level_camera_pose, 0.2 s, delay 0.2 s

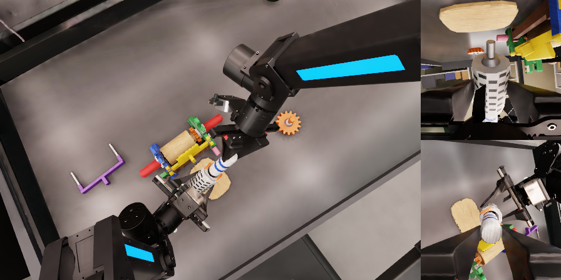R 39 557 74, -37 74 -56, -81 -55 -19, 27. L -23 660 29, 63 33 70, -71 -12 69, 46. Camera 767, -1 98 19, 100 1 0
R510639269463574444419445481027 L494665257563533570429488569046

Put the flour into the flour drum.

R508641267463574444419444481000 L494665257563532570429487569000
